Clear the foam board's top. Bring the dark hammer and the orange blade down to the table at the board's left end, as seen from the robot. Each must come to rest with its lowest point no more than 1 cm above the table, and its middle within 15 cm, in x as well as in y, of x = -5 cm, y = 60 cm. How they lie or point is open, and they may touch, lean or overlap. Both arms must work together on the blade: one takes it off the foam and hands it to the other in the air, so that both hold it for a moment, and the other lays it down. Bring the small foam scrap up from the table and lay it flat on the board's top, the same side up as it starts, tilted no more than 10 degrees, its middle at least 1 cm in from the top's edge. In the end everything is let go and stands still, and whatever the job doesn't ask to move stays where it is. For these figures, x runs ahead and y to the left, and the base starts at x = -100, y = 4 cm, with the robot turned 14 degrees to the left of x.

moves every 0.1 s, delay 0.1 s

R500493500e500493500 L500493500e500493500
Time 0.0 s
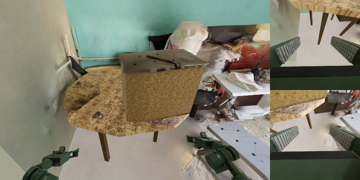C533 R601690392499568573600504498087e609642254 L394704376500569573600499501085e389644237 E500534

R500486500e500486500 L500486500e500486500
R500482500e500482500 L500483500e500482500
R500482500e500482500 L500483500e500482500
R500482500e500483500 L500482500e500483500
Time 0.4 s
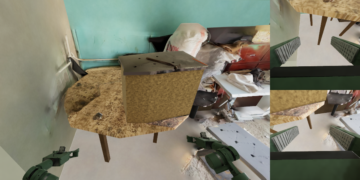C534 R603691393499568573600504498087e611643255 L396705377500569573600499501085e391646238 E500534

R500482500e500483500 L500482500e500483500
R500482501e500482500 L500483500e500482500
R500482501e500482500 L500483500e500482500
R500482500e500483500 L500482500e500483500
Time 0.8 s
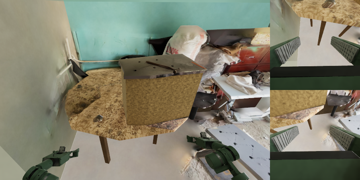C533 R603688391499568573600504497087e610641253 L396702377500569573600499500085e390643238 E500534

R500482500e500483500 L500482500e500483500
R500483500e500482500 L500483500e500482500
R500483500e500482500 L500483500e500482500
R500482500e500482500 L500482500e500482500
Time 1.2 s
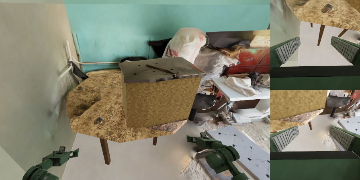C535 R602695388499568573600504498087e611647249 L395709371500569573600499501085e390650232 E500534

R500482500e500483500 L500482500e500483500
R500482500e500483500 L500483500e500483500
R500482500e500482500 L500483500e500482500
R500482500e500482500 L500482500e500482500
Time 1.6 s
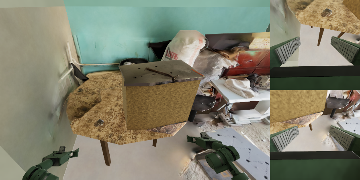C534 R601690391499568573600504498087e609642253 L394704375500569573600499501085e389645236 E500534

R500482500e500482500 L500482500e500482500
R500483500e500483500 L500483500e500483500
R500488500e500488500 L500488500e500488500
R500495500e500495500 L500495500e500495500
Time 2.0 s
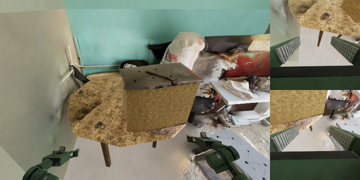C533 R603692391498568573600504498087e612645253 L397706375499569573600499502085e392648236 E500534

Re500498500 Le500498500
Re500498500 Le500498500
Re500498500 Le500498500
Re500498500 Le500498500
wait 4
R503493497500502506500 L500490499500500498500
R506486494500505512500 L500481497500499496500
R511475490499509520494 L500468496500499493500
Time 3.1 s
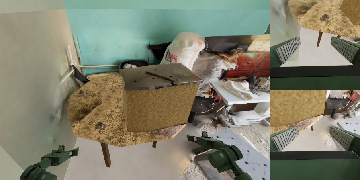C533 R599683390497568573599511494087e607638252 L392696377502569573600497500085e383640239 E500534

R514465486498512528494e533495492 L500457495500498490500
R516460485497513532492e538494493 L499450495500498489500
R519459482496513532500 L500447494500498488500
R519457484495513533495 L499446495500498489500
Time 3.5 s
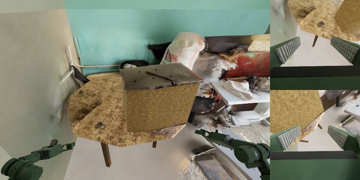C533 R605668383480566572582552475079e617636250 L392677374511569572598481503085e377639240 E500534

R519457484494513534500 L499446495500498489500
R518456484492513533494 L499445495500498488495
R517457483491512533500 L499445494499498488495
R513456484490512532494 L499445495499498489495
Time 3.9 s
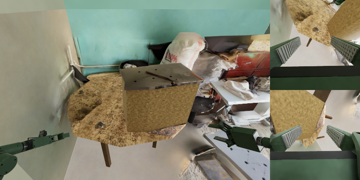C533 R612650375460558571538581455073e622635252 L392654371521567571593464506083e371637247 E500534

R509456484488512531495 L500445496499498489500
R502456484486512530493 L501445495499497488500
R496457484485512528500 L501443495499497489500
R485459485483513526492 L504445493498497489500
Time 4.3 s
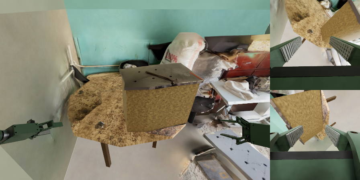C533 R613629366446549568482572433064e625632259 L393628367532565569583446512080e366631263 E500534

R477460485481514525495 L506445492497497489500e497479545
R467464486482514520492 L511447491495497489495e499474549
R458467487483513515500 L515446490495496489495
R452472489485512511493 L520449488493496491494
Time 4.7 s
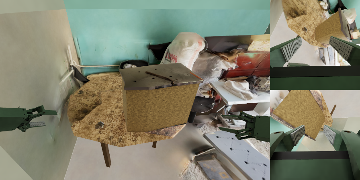C533 R601615360445550566450543425055e623630267 L397608363538564566574435520077e364622280 E500534

R451477491486512508500 L525453486492495492500
R449481492488512505494 L533460484491494493500
R447483494489512502500 L539468482488494495500
R446484494489511502494 L544477481487494498494
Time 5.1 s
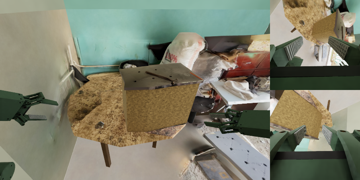C533 R577605356453561564429518432046e611624282 L412590354540571557562433540074e371602303 E500534

R446483494490511502500 L548485481487494500494
R446483494491512502495 L549494481488494501494
R446484494491512502500 L549501480488494503500
R449485494492512501495 L550504480487494504500e531472514
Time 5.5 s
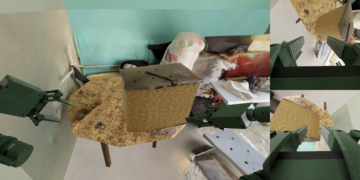C533 R554599354464569562416505446041e593613295 L432587345533583545558444560067e387587315 E500534

R451485494493512501500e444472511 L550505481487494504500e526473510
R464489495495508501500e457480504 L546507482487493505500
R476493496497504501500 L548507481488493506500
R489497499499503500500 L546506481489494506494
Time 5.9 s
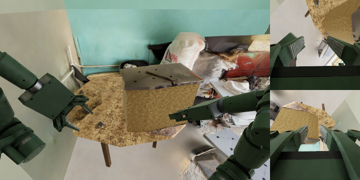C533 R539595352471574561410500456038e577604300 L451590338523592532555460574067e401578318 E500534

R497499500 L543505483489494505494
L531504488492495503500
L519502492496497502500
L509501496
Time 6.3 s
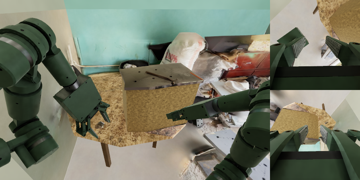C533 R537594352472574561409500458038e574602300 L467593331515597520551475582061e417572316 E500534

L502500499e507501498
Le505502498
hold
hold
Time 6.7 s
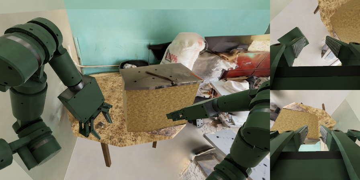C533 R537594352472574561409500458038e575602300 L468593330514597520550476583061e420572316 E500534

B505498499
B509496498
B514494498
B517493498
B518492498
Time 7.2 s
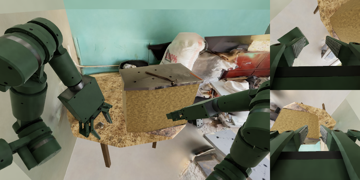C533 R542600354471574561410500457038e580608302 L474599331514597520549476583061e425578316 E500534

B518492498
B518492498
B518492498
B518492498
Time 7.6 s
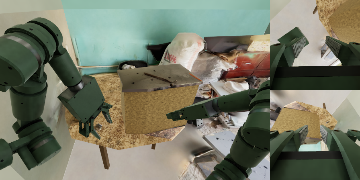C533 R539600354472574561409500458038e576608302 L470598333514597520550476583061e421577318 E500534

B518492498
B518492498
B518492498
B518492498
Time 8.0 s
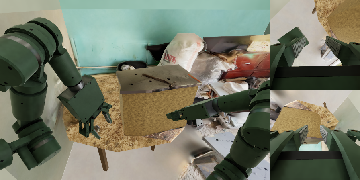C534 R542599353471574561410500457038e579607302 L473597331514597520549476583061e424576316 E500534

B518492498
B518492498
B518492498
B518492498
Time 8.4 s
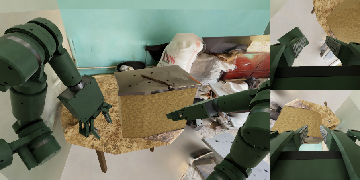C533 R541599353471574561410500457038e579607301 L473597330514597520549476584061e424577315 E500534

B518492498
B518492498
B517492498
B517492498
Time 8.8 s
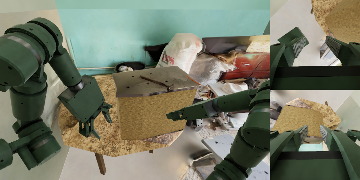C533 R543599355471574560410500456038e581607304 L475597332514597520548476584061e426576316 E500534

B518492497
B518492497
B518492498
B518492498
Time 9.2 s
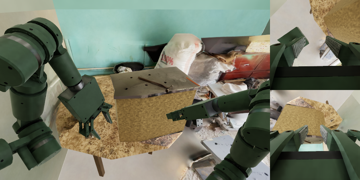C533 R539598350472574561409500458038e576606298 L470596328514597520550476583061e421576313 E500534

B518492498
B518492498
B518492498
B518492498
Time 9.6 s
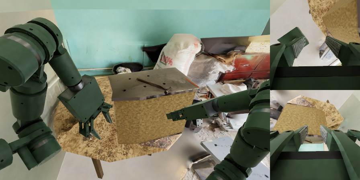C534 R545601353472574561409500458038e582609301 L476599331514597520550476583061e427579316 E500534

B518492498
B518492498
B518492498
B518492498
